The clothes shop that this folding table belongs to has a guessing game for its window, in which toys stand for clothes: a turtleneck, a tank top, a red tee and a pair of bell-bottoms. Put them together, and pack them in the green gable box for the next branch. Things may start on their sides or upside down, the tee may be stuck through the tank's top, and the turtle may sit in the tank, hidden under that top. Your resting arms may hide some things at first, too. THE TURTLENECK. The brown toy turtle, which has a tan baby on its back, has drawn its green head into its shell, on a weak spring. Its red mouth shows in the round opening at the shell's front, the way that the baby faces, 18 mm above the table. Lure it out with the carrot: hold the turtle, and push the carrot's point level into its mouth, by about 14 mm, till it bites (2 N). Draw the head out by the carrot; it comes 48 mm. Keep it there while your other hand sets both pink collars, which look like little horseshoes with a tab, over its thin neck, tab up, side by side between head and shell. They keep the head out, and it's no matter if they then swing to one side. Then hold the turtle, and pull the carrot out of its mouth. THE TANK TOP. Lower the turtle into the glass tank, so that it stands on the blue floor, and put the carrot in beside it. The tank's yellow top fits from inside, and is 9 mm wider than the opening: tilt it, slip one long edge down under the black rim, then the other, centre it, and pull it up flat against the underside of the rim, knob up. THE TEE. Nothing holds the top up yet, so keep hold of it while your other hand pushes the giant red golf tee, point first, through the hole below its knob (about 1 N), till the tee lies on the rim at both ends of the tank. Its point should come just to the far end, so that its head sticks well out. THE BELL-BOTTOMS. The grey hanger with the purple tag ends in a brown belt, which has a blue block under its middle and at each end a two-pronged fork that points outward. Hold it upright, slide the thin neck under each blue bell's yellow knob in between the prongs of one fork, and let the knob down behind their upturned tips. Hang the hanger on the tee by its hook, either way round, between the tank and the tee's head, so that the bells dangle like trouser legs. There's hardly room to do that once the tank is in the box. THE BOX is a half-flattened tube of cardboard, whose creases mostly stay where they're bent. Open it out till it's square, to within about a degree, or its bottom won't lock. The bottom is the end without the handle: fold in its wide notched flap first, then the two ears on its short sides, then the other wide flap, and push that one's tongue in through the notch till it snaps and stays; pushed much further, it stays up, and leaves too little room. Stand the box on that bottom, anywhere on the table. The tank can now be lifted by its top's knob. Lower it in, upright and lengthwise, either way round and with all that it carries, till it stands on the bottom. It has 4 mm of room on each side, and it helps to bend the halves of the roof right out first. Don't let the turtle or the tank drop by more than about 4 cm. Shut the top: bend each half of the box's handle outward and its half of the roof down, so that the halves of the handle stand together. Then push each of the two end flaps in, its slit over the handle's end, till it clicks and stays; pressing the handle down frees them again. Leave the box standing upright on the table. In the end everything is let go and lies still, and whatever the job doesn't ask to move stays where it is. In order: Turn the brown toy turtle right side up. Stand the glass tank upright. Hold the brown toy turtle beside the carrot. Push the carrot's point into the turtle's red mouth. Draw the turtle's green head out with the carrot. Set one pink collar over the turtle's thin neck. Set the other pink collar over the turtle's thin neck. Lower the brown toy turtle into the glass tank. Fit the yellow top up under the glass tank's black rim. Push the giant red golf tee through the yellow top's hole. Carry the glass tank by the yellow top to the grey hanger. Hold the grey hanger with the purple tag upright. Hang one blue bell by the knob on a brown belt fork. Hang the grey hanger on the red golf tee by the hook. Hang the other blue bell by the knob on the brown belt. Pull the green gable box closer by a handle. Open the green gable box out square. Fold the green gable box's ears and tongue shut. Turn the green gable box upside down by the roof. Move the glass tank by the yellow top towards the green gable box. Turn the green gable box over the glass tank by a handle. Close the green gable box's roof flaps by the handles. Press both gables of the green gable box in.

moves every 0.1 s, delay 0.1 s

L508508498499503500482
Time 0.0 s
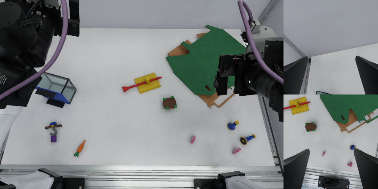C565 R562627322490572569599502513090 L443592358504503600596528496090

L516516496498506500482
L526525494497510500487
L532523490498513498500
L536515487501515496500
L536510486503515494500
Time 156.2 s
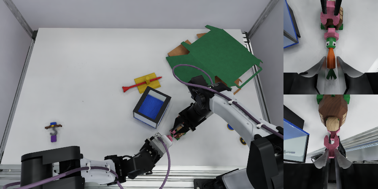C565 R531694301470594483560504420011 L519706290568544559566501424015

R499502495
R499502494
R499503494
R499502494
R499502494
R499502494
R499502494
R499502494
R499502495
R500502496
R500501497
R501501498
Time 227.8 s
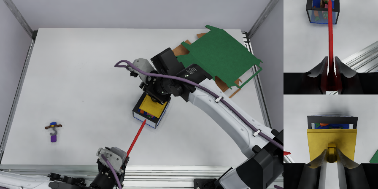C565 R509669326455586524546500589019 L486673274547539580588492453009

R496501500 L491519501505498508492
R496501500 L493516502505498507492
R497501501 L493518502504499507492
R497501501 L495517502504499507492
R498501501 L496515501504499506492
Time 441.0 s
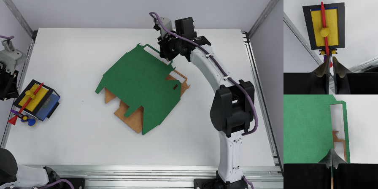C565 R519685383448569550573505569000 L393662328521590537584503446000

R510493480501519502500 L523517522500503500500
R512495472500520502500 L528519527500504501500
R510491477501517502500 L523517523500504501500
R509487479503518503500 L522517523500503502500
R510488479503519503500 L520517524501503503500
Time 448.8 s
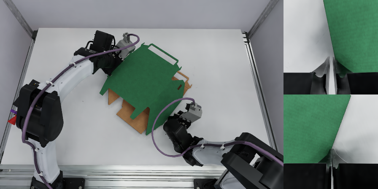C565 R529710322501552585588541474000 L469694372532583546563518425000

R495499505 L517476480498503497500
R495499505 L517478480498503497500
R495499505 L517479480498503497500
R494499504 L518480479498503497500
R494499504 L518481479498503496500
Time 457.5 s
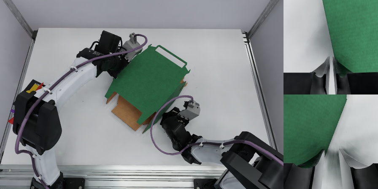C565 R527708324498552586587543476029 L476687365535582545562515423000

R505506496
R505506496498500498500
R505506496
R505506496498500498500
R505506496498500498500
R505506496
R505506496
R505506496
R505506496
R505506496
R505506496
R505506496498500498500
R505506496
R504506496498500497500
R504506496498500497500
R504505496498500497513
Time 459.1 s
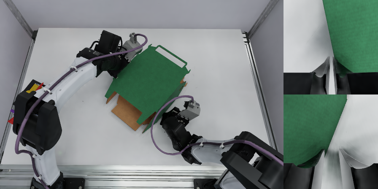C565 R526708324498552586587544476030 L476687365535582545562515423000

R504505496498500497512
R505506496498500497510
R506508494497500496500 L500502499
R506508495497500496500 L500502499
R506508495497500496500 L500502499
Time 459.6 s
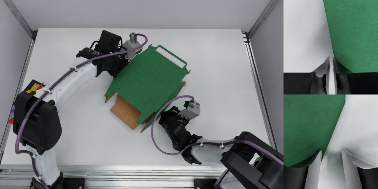C565 R526708324497551586586545477042 L476686365535582545562516423000

R506508494497500496500 L500502499
R506508494497500496500 L500502499
R506508495497500496500 L500502499
R506508495497500496500 L500502499
R506508494497500496500 L500502499
R506508494497500496500 L500502499
R506508495497500496500 L500502499
R506508494497500496500
R506508495497500496500 L500502499
R506508495497500496500 L500502499
R506508494497500496500 L500502499
R506508494497500496500
R506508494497500496500
R506508494497500496508
R506508495497500496508 L500502499
R506508494497500496507
R507509494497500496500 L499502500
R507509494497500496500 L499502500
R507510494497500496500 L499502500
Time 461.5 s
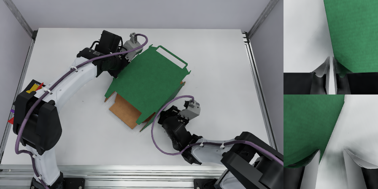C565 R526707324497550587586546477048 L476686365535582545562516423000

R506510494496500495500
R506510494496500495500 L499501500
R506510494496500495500 L499501500
R507510494496500495500
R507510494496500495500
R507510494496500495500
R506510494496500495500
R506510494496500495500
R506510494496500495500
R506510494496500495500
R506510494496500495500
R506509495497500496500
R506508495497500496500
R506508495497501496500
R506508495497500496500
R506508495497500496500
R507508496497501496500
R506508495497500496500
R506508495497500496500
R506508495497501496500
R506508495497500496500
R510502489497500496460 L491497503
R514495483497501496460 L483493506
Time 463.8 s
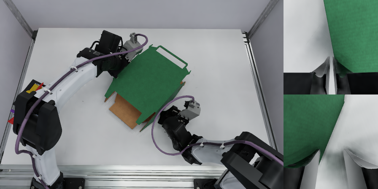C565 R527708324498551586587544476038 L476687365535582544562515423000

R517485479498500499462 L473482503501499500500
R514470483501499504491 L466469502503498500500
R507469497503497511519 L466457495506496500500
R502473508504495516522 L471445486509496500500
R501481517503494518519 L477440479511496500500
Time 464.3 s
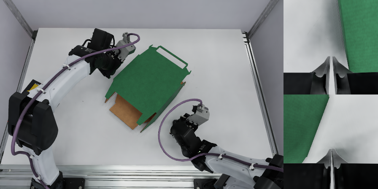C565 R535704316497556583587542474020 L467683362533585542563513424000

R496485515503494515500 L483451486510497500500
R488475520507491518500 L488461481510496500500
R483467525510489522500 L492471475509495499500
R486464529512489524500 L494473466508493498500
R490462531512489525500 L506472469511493493500
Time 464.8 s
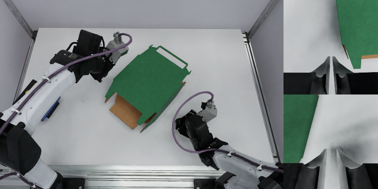C565 R540707318488563576582550471021 L464673349533583546564516425000

R486460530513487525500 L516475473513492489500
R486460530514487524500 L523485475512492487500
R484463526514488519500 L519488489511493489500
R485461528515488518500 L521488494511492488500
R487457531516488519500 L523487495512492486500
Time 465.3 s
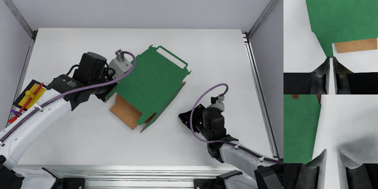C565 R542706322469562572569567473021 L471673334539578550567513427000

R492455536517489520500 L528490487513492485500
R492454535518491516500 L524486492512493487500
R489449538520490517500 L526483495513492485500
R491447540521489518500 L526483497513491484500
R495448542520490520500 L529489489512491483500
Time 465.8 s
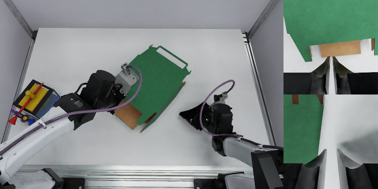C565 R542705324456558569559576474021 L479677325544572553569510429000

R497451538520492516500 L524486493511492485500
R495450536520491516500 L526483495512491483500
R496449536520490517500 L527482496512490482500
R500450539519490519500 L530485490512490481500
R504450541519489522500 L533485487512492481500
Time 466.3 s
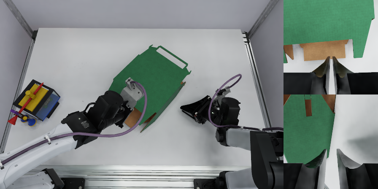C565 R545701332442547567542587476021 L490683313552565556570505429000

R504449541519487524500 L530483491511491480500
R505447540519486526500 L521478503511490483500
R507446539519485526500 L513474512510490485500
R507446535519485526500 L508472517509490487500
R508448531519485525500 L505474517508492489500
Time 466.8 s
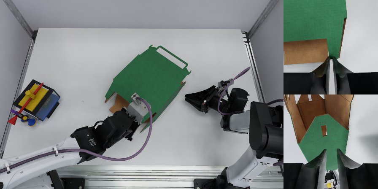C565 R548695344426524562512597477021 L496683309555558560573502431000

R505453522518487518500 L503478514507493491500
R501455517518488514500 L503479513506494492500
R498456515518489510500 L502480512506494493500
R497461516518491508500 L502480512506494493500
R495469512517493504500 L502480512506494493500
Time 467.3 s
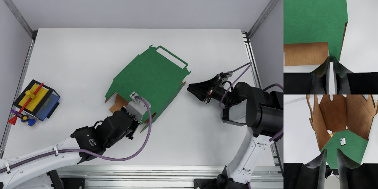C565 R550690351418507557494598479021 L496683309555557561573502432000

R492472508516495502500 L502480512506494493500
R491474507516496499500 L502480512506495493500
R489475508516497498500 L502480512506495493500
R488478509516497498500 L503480511506495493500
R490479509515498498500 L502480512506495493500
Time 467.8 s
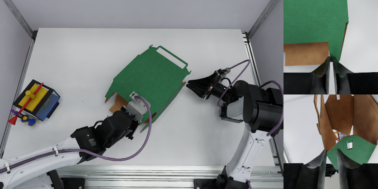C565 R547688352416504554492598480021 L496683309555557561573502432000

R494479509515499498500 L503480512506495493500
R497480508515499498500 L502480511506495493500
R498480508515500498500 L503480511506495493500
R498480508515500497500 L503480511506495493500
R498481508515500497500 L502480512506495493500
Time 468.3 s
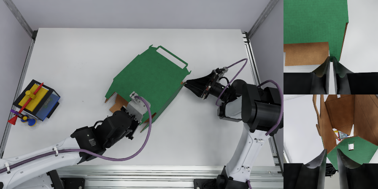C565 R546688352416504554492598480021 L496683309555557561573502432000

R498481508515500497500 L502480512506495493500
R498481508515500497500 L502480512506495493500
R498481508515500497500 L503480511506495493500
R498481508515500497500 L503480512506495493500
R498482507515500498500 L502481511505495493500
R499485504513500498500 L502483510505496494500
R500489501510500498500 L502483509505496494500
R500493500506500499500 L502484509505496494500
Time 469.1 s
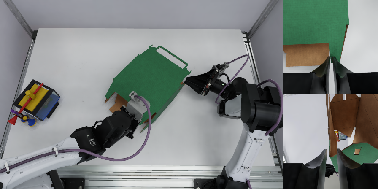C565 R546684354416501554493599488021 L496682310555556562574502433000

R500495500505500499500 L502484509505496494500
R500494500505500499500 L502484509504496494500
R500495500505500499500 L501485508504496495500
R500495500505500499500 L501485508504496495500
R500495500505500499500 L501485508504496495500
R500494500505500499500 L501485508504496495500
R500494500505500499500 L501485508504496495500
R500495500505500499500 L501485508504496495500
R500495500505500499500 L501485508504496495500
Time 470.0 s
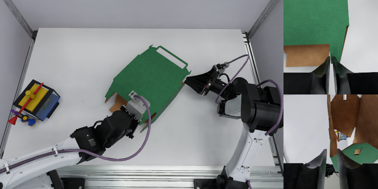C565 R546684354416501554493599488021 L496681310555555563575502434000

R500495500505500499500 L502486507504497495500
R500495500505500499500 L502489506503498496500
R500495500505500499500 L502494504502499497500
R500496500504500500500 L501498503
R500496500503500500500 L501499502
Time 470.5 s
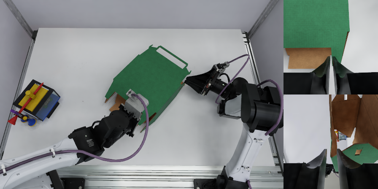C565 R546684354416500554494599490021 L496678312556551566576501435000

R500497500
hold
hold
hold
hold
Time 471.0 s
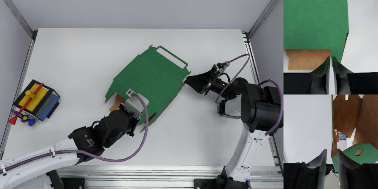C565 R546683354416499554494599492021 L497677312556550566576500435000

hold
hold
hold
hold
hold
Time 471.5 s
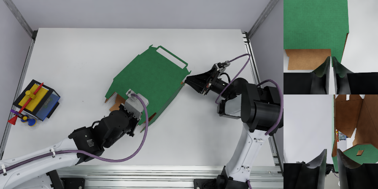C565 R546683354416499554494600493021 L497678312556550566576500435000

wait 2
R494501503
R489501505499500501500
R484501507
R484501508497500502500
R487501508497501502500
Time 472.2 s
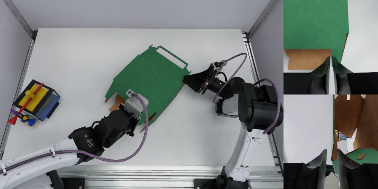C565 R541683356415498552493599493021 L497678312556550566576500435000

R493501507497501501500
R495503506497502501500
R495503506497501501500
R493504506496501501500
R491504506496500501500
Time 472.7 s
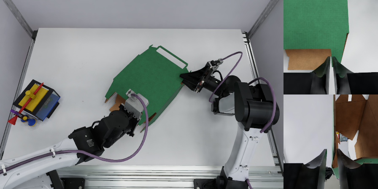C565 R539683358415497553492599493021 L497678312556550566576500435000

R493503505496501501500
R496503504496501501478
R499504502496501501478
R501505502496501501487
R501504501497501500500
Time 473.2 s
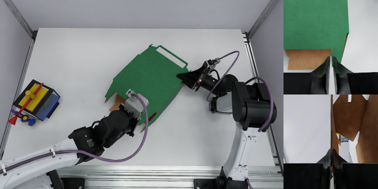C565 R537683358415497553491599491003 L497678312556550566576500435000

R501503501
R501502501
R501502501
R501502501
R500502501
R500502501
R501502501
R501502501
R500502501
R501502501
R501502501
R501502501
R500502501
R500502501
R501502501
R501502501 L504508500
R501502501 L508517500500499501500
R501502501 L511526503
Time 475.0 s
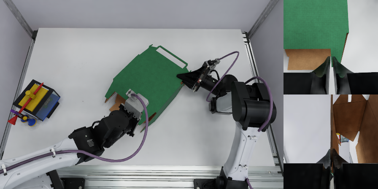C565 R537683358415497553491599491003 L497681312555551566576501435000

R501502501 L512530506
R500502501 L514525511
L517521515502499497500
L520515521502499497500
L523511524502499497500
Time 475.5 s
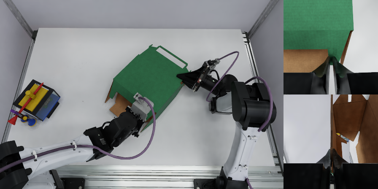C565 R537683359415497553491599490003 L501695315553554565577502436000

L525501527502499496500
L530490529503500495500
L527481523504501494500
L521479516505501494500
L510477501505501494500
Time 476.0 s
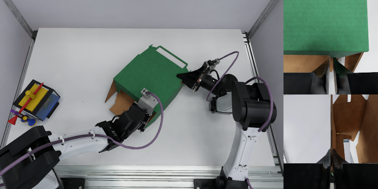C565 R537683359415498553491599489003 L505699321552556565577501437000

L503476490505501494500
L497475477505501494500
L491474466504500495500
L492476468504500495500
L505486471503498496500
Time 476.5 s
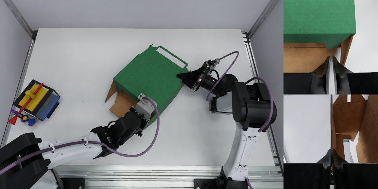C565 R537683359415498553491599489003 L503694313556552565575501434000

L513500473501497498500
L514517481500497500500
L510528491500497500500
L496525509501495500500
L487515520502495498500
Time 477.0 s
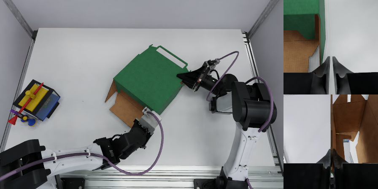C565 R537683359416498553491599489003 L506701305556554563574502433000

L485500529503496496500
L488492533503498495500
L495491533503501497500
R500501498 L500493532503502498500
R500501497 L508494529502503499500
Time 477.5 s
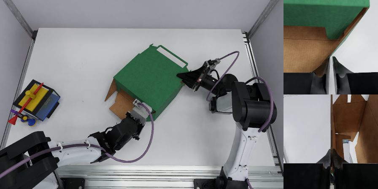C565 R537683359416498554491599490003 L499703316553552567579500438000

R500501498 L516492529503503499500
R500501497 L510481521504503497500
R500501497 L497475513505503496500
R499501497 L481471510505502496500
R499501496 L469466510506501496500
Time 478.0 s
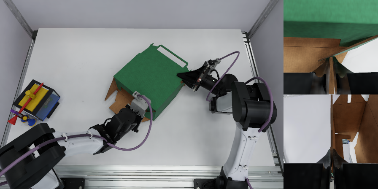C565 R537683360417498555491599490003 L495702323554551567578500438000

R499501496 L470469509505502497500
R499501496 L470478511503503499500
R499501496 L469488514500504501500
R499501496 L468494514499504503500
R499501496 L466495515498504503500
